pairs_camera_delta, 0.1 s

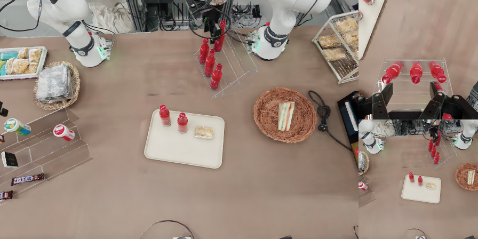R 132 -364 840, 3 39 92, -30 -87 38, 66. Camera 950, -4 -37 -93

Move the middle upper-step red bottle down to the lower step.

position x=+0 y=-4 z=-5 rotation rx=+1.3 ry=+0.3 rz=+0.0 grip=+1
